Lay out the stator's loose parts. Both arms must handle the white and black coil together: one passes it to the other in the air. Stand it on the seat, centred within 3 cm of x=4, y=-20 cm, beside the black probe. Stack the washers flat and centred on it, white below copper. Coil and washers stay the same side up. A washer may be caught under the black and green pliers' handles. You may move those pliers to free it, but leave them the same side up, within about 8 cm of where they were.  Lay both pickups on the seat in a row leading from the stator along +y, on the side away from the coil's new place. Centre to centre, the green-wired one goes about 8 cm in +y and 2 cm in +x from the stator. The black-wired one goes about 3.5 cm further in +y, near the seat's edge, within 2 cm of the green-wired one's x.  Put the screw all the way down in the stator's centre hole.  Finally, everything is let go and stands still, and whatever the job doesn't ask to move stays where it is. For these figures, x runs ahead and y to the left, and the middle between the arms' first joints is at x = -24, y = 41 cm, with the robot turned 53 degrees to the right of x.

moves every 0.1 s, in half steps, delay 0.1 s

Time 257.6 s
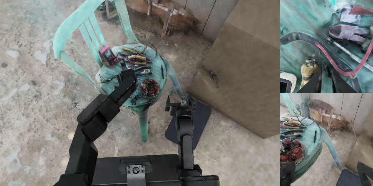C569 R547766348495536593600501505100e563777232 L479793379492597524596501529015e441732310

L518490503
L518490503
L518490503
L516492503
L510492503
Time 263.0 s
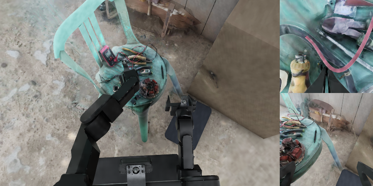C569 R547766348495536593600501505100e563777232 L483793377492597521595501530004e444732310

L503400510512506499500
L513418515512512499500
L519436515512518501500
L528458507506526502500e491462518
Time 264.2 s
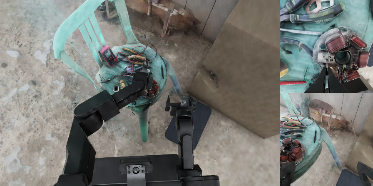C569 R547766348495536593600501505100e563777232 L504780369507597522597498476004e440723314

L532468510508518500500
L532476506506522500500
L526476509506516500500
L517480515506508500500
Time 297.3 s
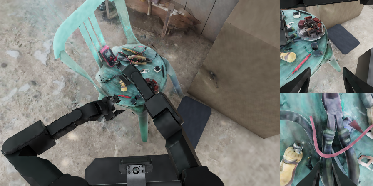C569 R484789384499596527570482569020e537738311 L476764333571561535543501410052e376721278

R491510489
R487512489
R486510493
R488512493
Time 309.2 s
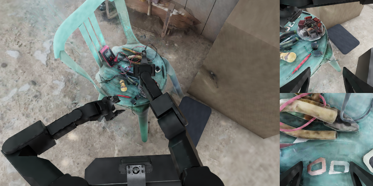C569 R504793398499590544600500503075e542739311 L476764333571561535543501410052e376721278

R500496502
R500496502
R500496502
R500496502
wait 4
R500498502500500500512
R500498502500500500512
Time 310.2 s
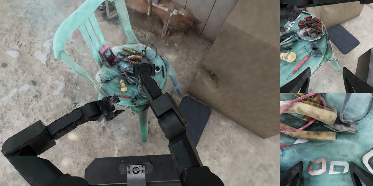C569 R504793398499589545600500503078e542739311 L476764333571561535543501410052e376721278

R500498502500500500507
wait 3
R500502500
R500504498
R500506498
R502508498
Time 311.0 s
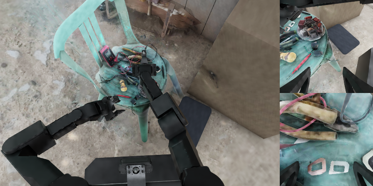C569 R504793398499589545600500503087e542739311 L476764333571561535543501410052e376721278

R502510496
R502512494
R502512494
R502514492
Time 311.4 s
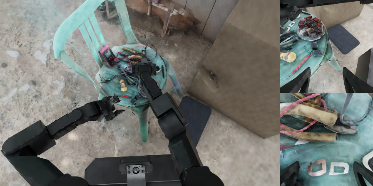C569 R504792398499589546600500503087e542739311 L476764333571561535543501410052e376721278

R502514492
R502514492
R502514492
R502514492
R500512494
R500506496
R502504498
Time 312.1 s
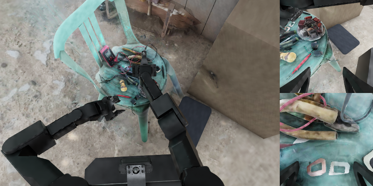C569 R504793398499589545600500503087e543740310 L476764333571561535543501410052e376721278

R502504498
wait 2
R500502498500500500494
R500502498500500500494
R500502500500500500488
R500502500500500500488
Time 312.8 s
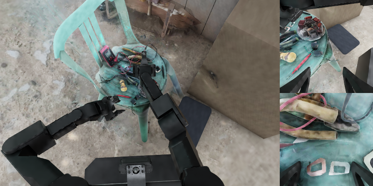C569 R504794398499589546600500504079e543740310 L476764333571561535543501410052e376721278

R502502498500502500488
R502502500500502500488
R500502500500500500488
R500502498498500500490
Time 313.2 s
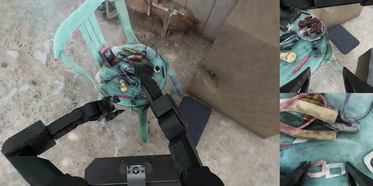C569 R504794398499589546600500503061e543740310 L476764333571561535543501410052e376721278

R500502498498500500494
R500500500500500500494
R502500500500500500494
R500500500500500500504
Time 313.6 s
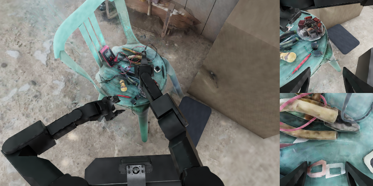C569 R504794398499589546600500504061e543740310 L476764333571561535543501410052e376721278

hold
hold
R500500500500500500514
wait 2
R500500500500500500491
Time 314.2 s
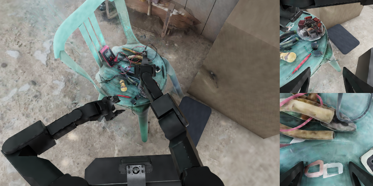C569 R505794398499589545600499503073e543740310 L476764333571561535543501410052e376721278

R500500500500500500490
R500500500500500500495
hold
hold
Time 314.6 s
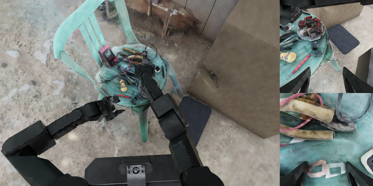C569 R505794398499589545600499503063e543740310 L476764333571561535543501410052e376721278

R500496500
R500494500
R500490500
R500486502
R500488504
R500490504
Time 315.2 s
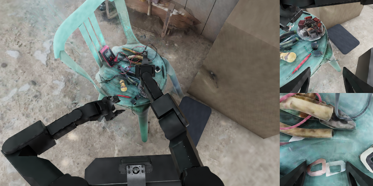C569 R505794397500590544600499502063e543740310 L476764333571561535543501410052e376721278

R500490504
R500490504
R500492504
R500490506
R498492506
R498492504
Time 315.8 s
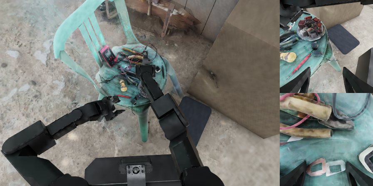C569 R506794397500590544600499502063e544740310 L476764333571561535543501410052e376721278

R498492504
R496494504
R498496502
R498496502
R498496502
R498496502
R498496502
R498496502
R498496502
hold
R498498500500500500496
hold
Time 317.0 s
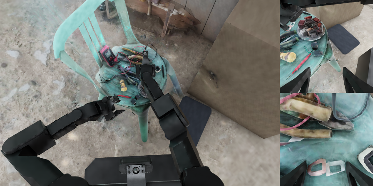C569 R506793397500590544600499502062e544740310 L476764333571561535543501410052e376721278

hold
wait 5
R500504500
R500508500
R502512500
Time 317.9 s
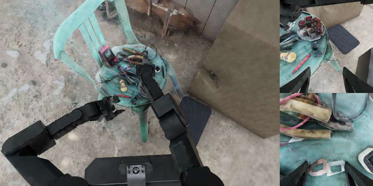C569 R506793397500589545600499502059e544740310 L476764333571561535543501410052e376721278

R502512498
R500512496
R498510496
R498510496
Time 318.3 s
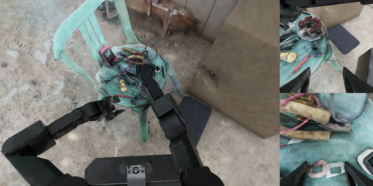C569 R506793398500589546600499502059e544740310 L476764333571561535543501410052e376721278

R498510496
R498510496
R498508496
R500508496
R500506496
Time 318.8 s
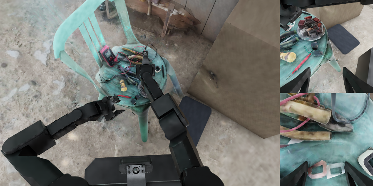C569 R506793398500589546600499502059e544740310 L476764333571561535543501410052e376721278

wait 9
R496502500
R490502499
R486502501
R482502501
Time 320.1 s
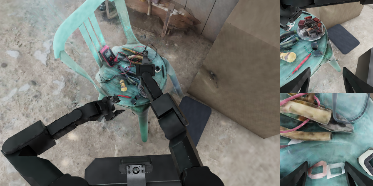C569 R506793398501589545600498502059e543739310 L476764333571561535543501410052e376721278

R480502501
R480502499
R484502497
R488502497
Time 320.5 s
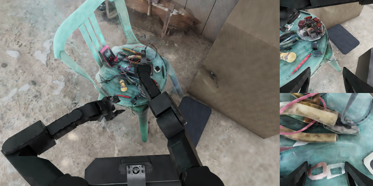C569 R503793399501589545600498502059e541738311 L476764333571561535543501410052e376721278

R496502498500498500508
R500502498500498500508
R506502500500500502513
R514502501500502500510
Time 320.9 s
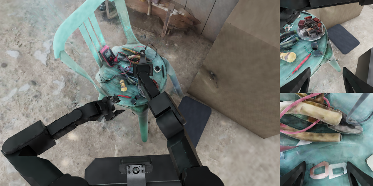C569 R502793398500589545600498503068e540738311 L476764333571561535543501410052e376721278

R512502501502502500506
R512502501e514498503
R512502501e514498503
R514502501
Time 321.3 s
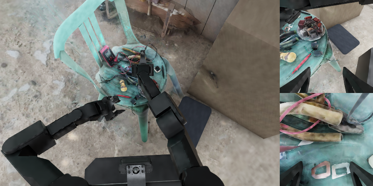C569 R502793398499589545600500502076e540738311 L476764333571561535543501410052e376721278

R512502501
R512502501
R512504501
R510502501
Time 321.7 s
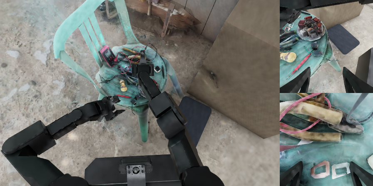C569 R502793398499589545600499503076e541738312 L476764333571561535543501410052e376721278

R506502500
hold
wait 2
R502502498
R504502498
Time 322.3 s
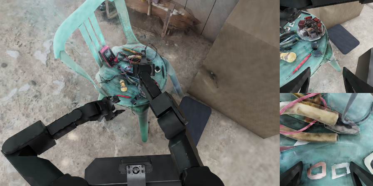C569 R503793399500589546600499503076e542738312 L476764333571561535543501410052e376721278

R504502500
R504502500
R504496500
R504488500
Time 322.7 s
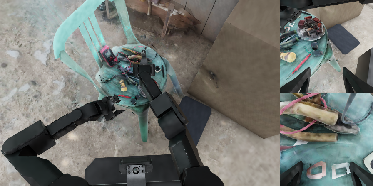C569 R504793398500589546600499503076e542738311 L476764333571561535543501410052e376721278

R502482500
R500478504
R496480506
R494480508
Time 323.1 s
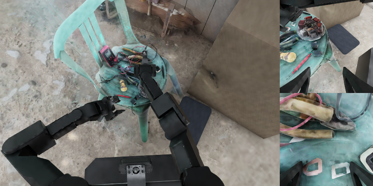C569 R505793397500590544600499502076e544738311 L476764333571561535543501410052e376721278

R494482508
R494484508
R506484506502500500494
R514484505502500500494
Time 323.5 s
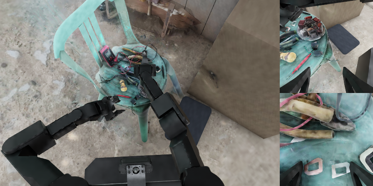C569 R505793397500590544600499502074e544739311 L476764333571561535543501410052e376721278

R522486505504500500489
R518490503504500500488
R512490501502498500488
R506488502502498502489e518494503
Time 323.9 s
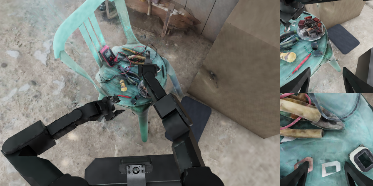C569 R509793397501590544600499501057e548740310 L476764333571561535543501410052e376721278

R506486506504498502493
R508488508
R502490508
R494492506
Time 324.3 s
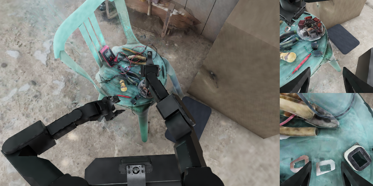C569 R512793396500590544600499502047e550740310 L476764333571561535543501410052e376721278

R494492506
R494492504
R494492504
R494492504
R494492504
R494492504
R494492504
R496494504
R498494504
R498494504
R498496502
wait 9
R500498502500500500494
R500498502500500500494
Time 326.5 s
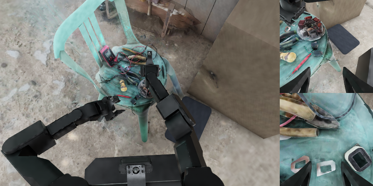C569 R511793397500590544600499502046e550740310 L476764333571561535543501410052e376721278

hold
hold
hold
hold
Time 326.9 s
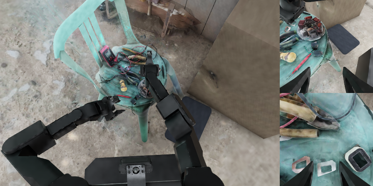C569 R511792397500590545600499502041e550740310 L476764333571561535543501410052e376721278

R500504500
R500508498
R500512496
R502516494
R504518494
R504518492
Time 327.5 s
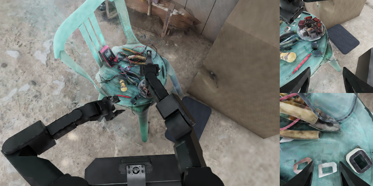C569 R511792398499589546600499503041e550740310 L476764333571561535543501410052e376721278

R502516492
R502514492
R502514492
R504512492
R502512494
R502508496
R502508496
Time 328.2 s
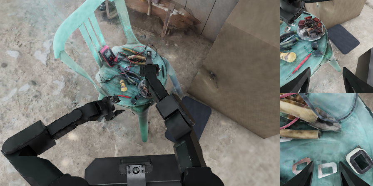C569 R511793397500589545600499503041e550740310 L476764333571561535543501410052e376721278

R500506496
R500506496
R500506496
R500506496
R500504496
hold
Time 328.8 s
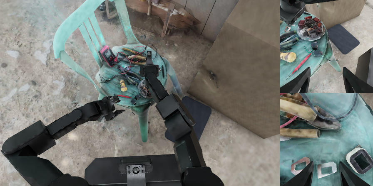C569 R511793397500589545600499503041e550740310 L476764333571561535543501410052e376721278

hold
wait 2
R500500500500500500494
R502500500500500498494
R502500500500500500488
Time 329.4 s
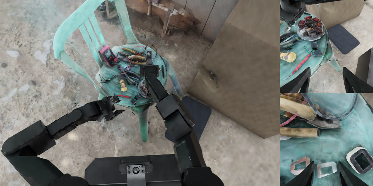C569 R511794397500589545600499503037e550740310 L476764333571561535543501410052e376721278

R500500500500500500490
R502500500500502498494
R500502500500500500495
R498500500500500500495
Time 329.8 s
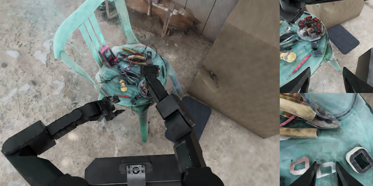C569 R511794397500589545600499502030e550740310 L476764333571561535543501410052e376721278

R500500500500500500505
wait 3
R500472498
R502444498
R508436508506498500500
R521442515508500498500
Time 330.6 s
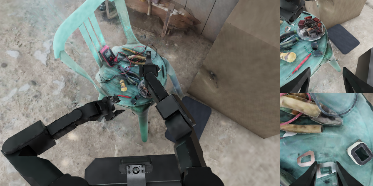C569 R510789395499591542600500502030e551740310 L476764333571561535543501410052e376721278

R535454518506500496500
R537462522
R547466528
R548468531
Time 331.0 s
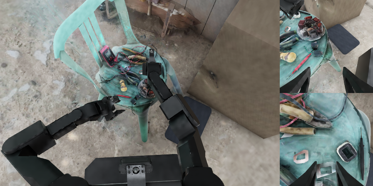C569 R515786396499590543600499503030e555739310 L476764333571561535543501410052e376721278

R546468530
R537478526
R529486524
R523486519
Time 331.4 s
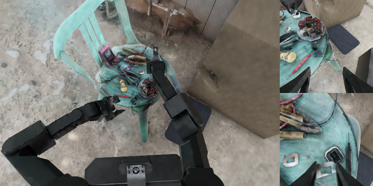C569 R520785398500590544600498504030e559738310 L476764333571561535543501410052e376721278

R521488517
R517490517
R515494517
R513496515
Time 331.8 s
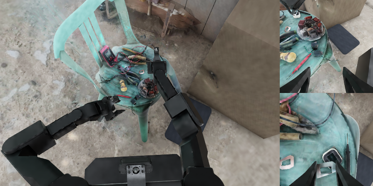C569 R521786399500590544600498504030e559738310 L476764333571561535543501410052e376721278

R511498513
R509494513
R507490510
R505486510
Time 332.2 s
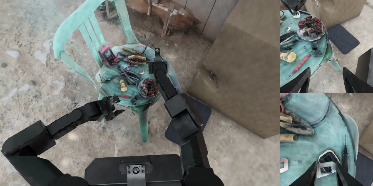C569 R522788399501590544600497503030e559738310 L476764333571561535543501410052e376721278

R503486510
R503486510
R503486510
R503486510
R501486510
R502488506
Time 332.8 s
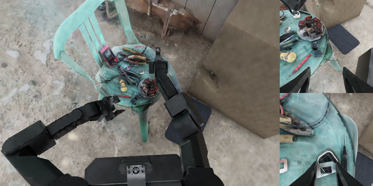C569 R523788400501590545600498503030e559738310 L476764333571561535543501410052e376721278

R502496502
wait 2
R502504500
R502508502
R504514502
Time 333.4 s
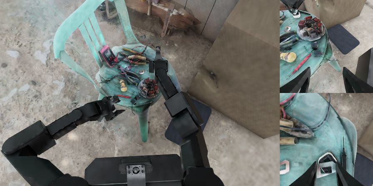C569 R523787401500589545600498503030e559737311 L476764333571561535543501410052e376721278

R506516502
R502514502
R498510504
R494504504
